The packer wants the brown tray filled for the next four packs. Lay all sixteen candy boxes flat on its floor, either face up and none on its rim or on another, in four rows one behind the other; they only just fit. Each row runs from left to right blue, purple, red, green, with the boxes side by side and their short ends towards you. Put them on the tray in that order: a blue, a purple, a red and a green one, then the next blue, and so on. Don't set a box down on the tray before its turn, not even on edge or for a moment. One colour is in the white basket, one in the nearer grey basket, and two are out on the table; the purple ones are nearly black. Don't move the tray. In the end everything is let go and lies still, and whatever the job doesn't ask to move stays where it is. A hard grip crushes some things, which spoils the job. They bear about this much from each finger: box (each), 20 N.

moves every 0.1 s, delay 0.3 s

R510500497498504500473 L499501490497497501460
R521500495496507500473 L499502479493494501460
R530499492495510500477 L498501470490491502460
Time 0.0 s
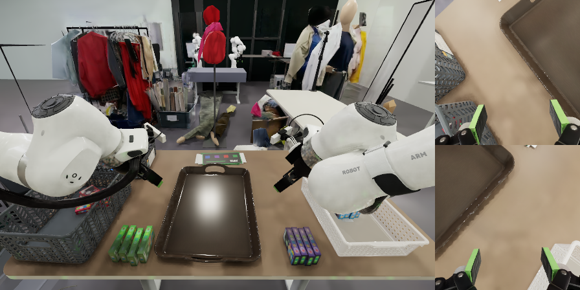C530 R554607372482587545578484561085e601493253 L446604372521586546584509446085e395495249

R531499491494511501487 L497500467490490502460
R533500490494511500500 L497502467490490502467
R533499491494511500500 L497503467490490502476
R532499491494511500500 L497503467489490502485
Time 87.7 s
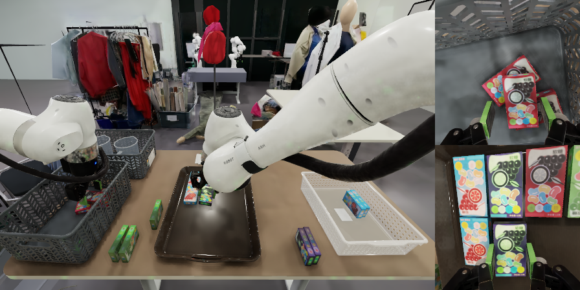C530 R490628378481597518598520496045e576509295 L391625370483598503514500599064e397496269

L499501500500500500480
R502492500500500500506 L499501500500500500482
R505483499500500500506 L500501500500500500492
R518483497499500499500
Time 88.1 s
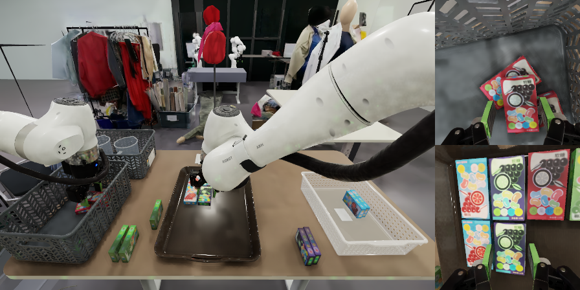C530 R489627379481597518598520496052e576510295 L391626371483598503513500599057e397496270

R528490494499499498500
R532496494 L501489500500501500500
R529495493499499499500 L502478500500502500500
R525494493 L506465500499506501500
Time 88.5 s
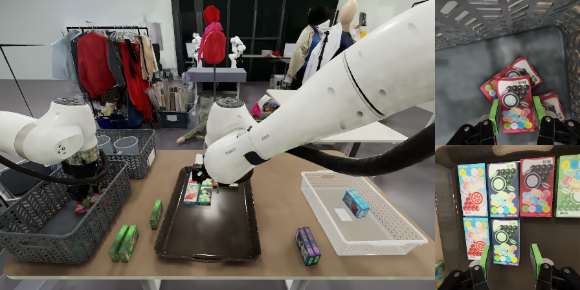C530 R494622379483597518598518496058e578507292 L391626371483598503513500599045e397496270

R521495495 L510463499498509501500
R518496496 L512465500498509501500
R511498497 L506479499499505500500
R511498497499500500500 L506478499499506500500
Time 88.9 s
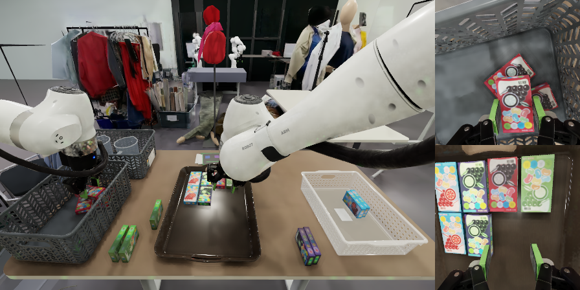C530 R506620377485597517599516497058e583503287 L392616371482598504520500598045e398496265

R514497496499499499500 L510474499499509500500
R521495496 L514463499499510501500
R514496496 L509475498499506501500
R515498495 L513481499499507501500
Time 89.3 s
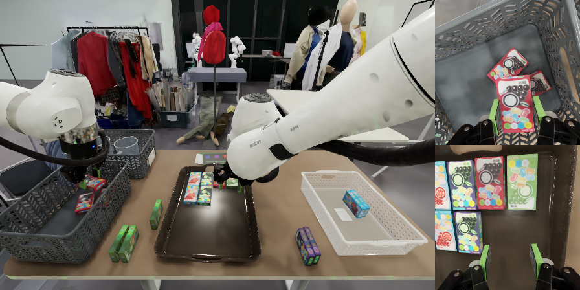C530 R511619376485598516599516497058e585501284 L395606372481598504531502595045e398495260

R520497496499500499500 L520480502498512501500
R520496497 L520478501499509501500
R521495495 L520484499499508500500
R523496494499499500500 L525491500499511500500
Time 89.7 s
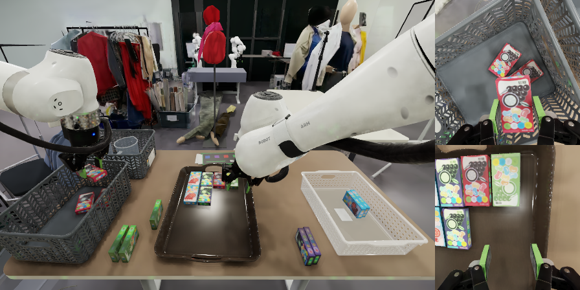C530 R518618375486598515599514497058e587499280 L400596372480598506544504590045e399495256

R533494495499499499500 L535494501499511501500
R531492494 L534497502498510502500
R528494493499499499500 L531504503498510502500
R529495493 L532505504499509501500
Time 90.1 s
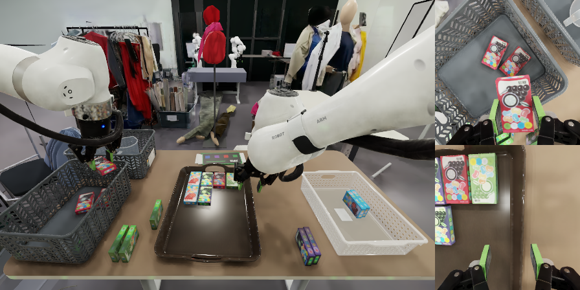C530 R529616373488598515599513498058e590497275 L411590372480598508557505582045e399495255

R530494494499499498500 L533504502499509501500
R530494494 L532504503499509501500
R530494494 L532505503499509501500
R530494494500500499500 L532505503499509501500
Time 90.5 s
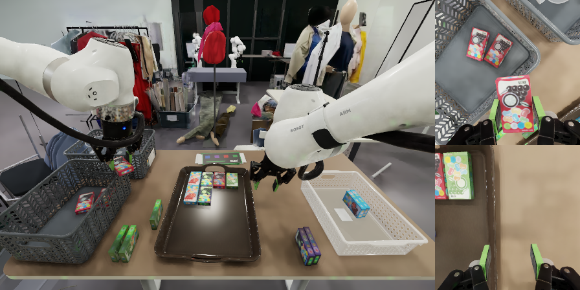C530 R541613371489598514599511498058e593495268 L424592373479597509568508572045e401495259

R530494494499499498500 L533505503499509501500
R529494494 L533504504499509501500
R531495495 L533505504499509501500
R531495494499499499500 L532504503499509502500
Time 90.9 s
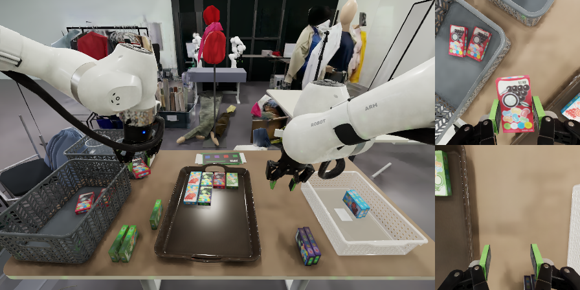C530 R554611369491599513600509499058e596493261 L438594374479597510578510562045e403496264

R529495493 L532505502499509502500
R529495494499499498500 L532505503499509501500
R531498495 L531506503499510501500
R531499494 L531507503499510501500
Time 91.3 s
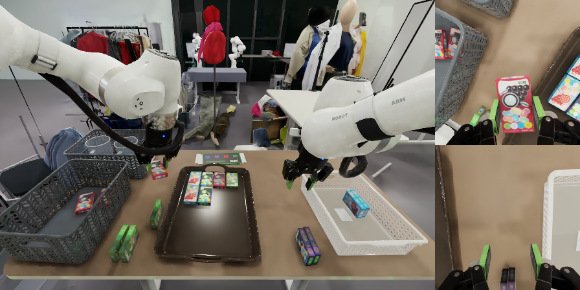C530 R566608367493599512600507500058e599493256 L452597376479597512586513550045e406497271

R531500494499500499500 L532509503499509501500
R531500494499499498500 L532510504499509501500
R530501495 L531511504500509502500
R530503495500499498500 L531511503500509501500
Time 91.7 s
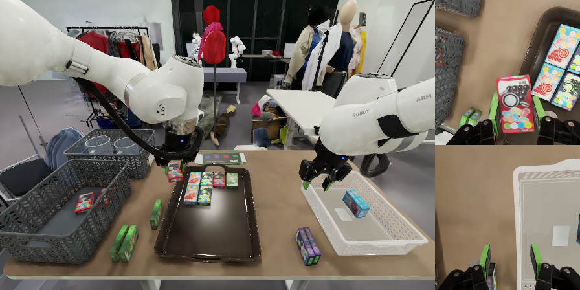C530 R579607365495599511600505500058e601493251 L465600376479597513592515537045e410499277

R531504494 L530513502499509501500
R530504495499500498500 L528514504499509501500
R531505495 L529515504499509501500
R530505494499499499500 L530515503499510501500
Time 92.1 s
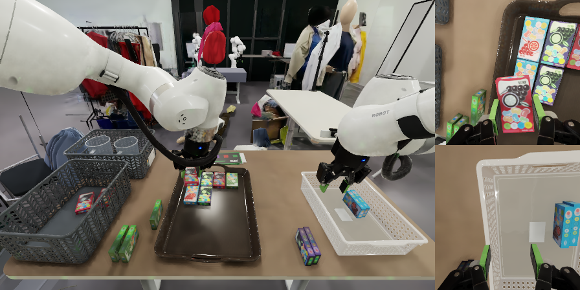C530 R593608363498599510600502501058e602493249 L479606378480597515596517522045e416503286

R527505495 L526513503499509501500
R523504496500499498500 L522511503500507501500
R518503497 L518508502500505501500
R509502498 L510503501
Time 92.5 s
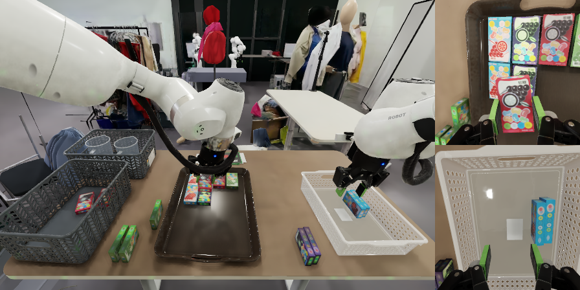C530 R604610361499600508600501501058e603493248 L490613379480597516598519509044e420508292

R504500500 L508503501500502500500
L508502501500503500500
L510504501500503500500
L509504501500502501500
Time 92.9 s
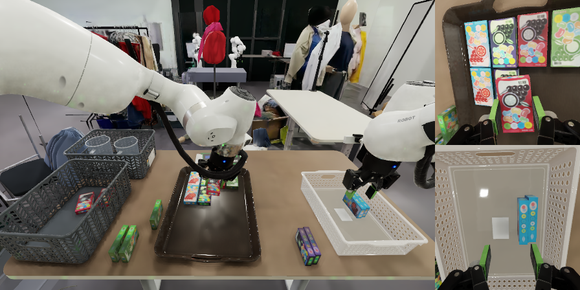C530 R610611360500600508600499502058e603493248 L496616379480596517598520503044e424511296

L507502501500502501500
L507501500499502500500
L506501501499502500500
L505502501
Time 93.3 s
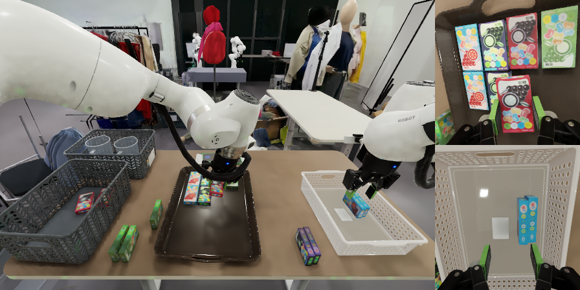C530 R610611360500600508600499502058e603493248 L499618380480596518598520499044e425513297

L504501500
L502498499
L500497500
L500498499
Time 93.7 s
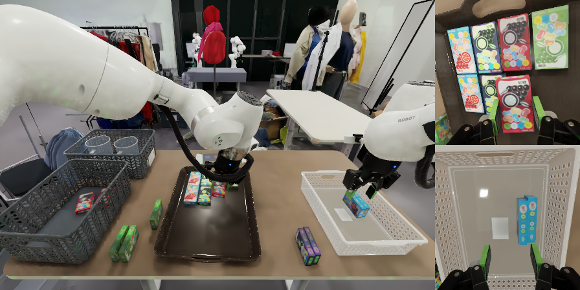C530 R610611360500600508600499502058e603493248 L501620380481597518598520496044e426514299

L500498499
L500498499
L500498499
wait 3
L500507498
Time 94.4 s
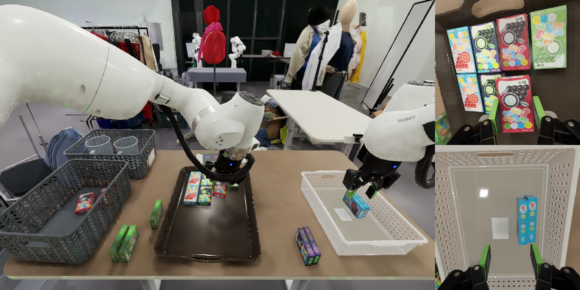C530 R610611360500600508600499502058e603493248 L502619380480596518598520496044e427514299

L501515497500501500500
L502518498
L502517500
L501512501
L501511501
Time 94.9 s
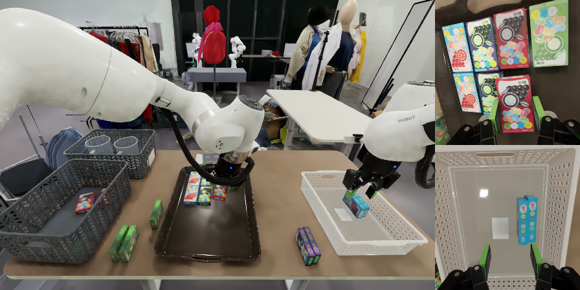C530 R610611360500600508600499502058e603493248 L502623378480596517598521496044e427515299

L500507504
L499504506
R497507506 L500501505501500499507
R495514512 L501501502500501499507
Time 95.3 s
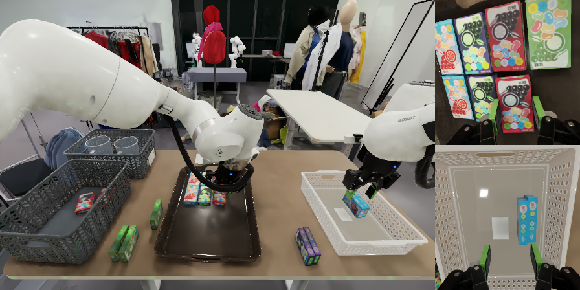C530 R610611360500600508600499502058e603493248 L502628378480596518598521496044e428516300

R494520517 L500501501500501500506
R495520517500499500500
R497516510 L497491499500500499506
R498513504 L494483496500500499506
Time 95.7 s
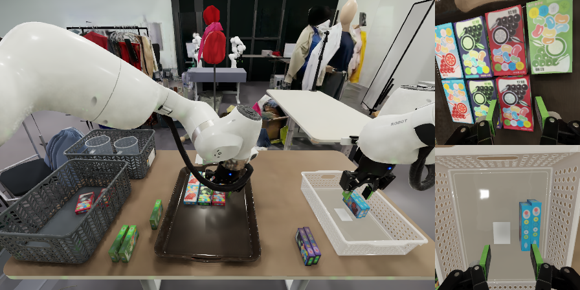C530 R609615363500600509600499502058e603493252 L501628380481596518598520495052e428516301

R500508501 L484481489500500498505
R500505501 L476488483499499497500
R499504501 L473494481499500496500
R499505501 L474493483500500496500
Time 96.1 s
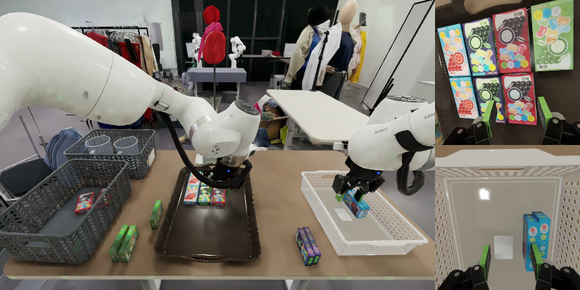C530 R608621366500600509600499503058e603493260 L499624379482597519598520496058e425514298

R497505500 L476492481500500496500
R494505500 L475493481500500496500
R486505500 L473494482500500495500
R478505499 L474494482500500496500
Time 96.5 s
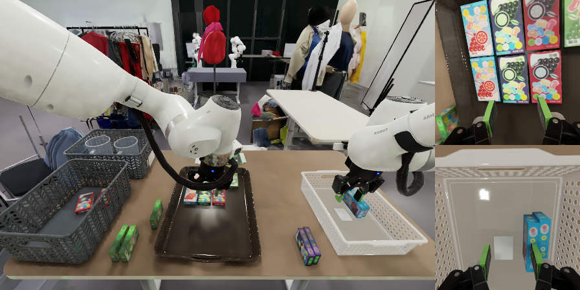C530 R608621367500600509600499503058e603493261 L489620372486597518599515497058e418505288

R473504498 L475493481499500496500
R475503497 L475493482499500496500
R493497498 L474494483500500496500
R507493496 L474495483500500497500
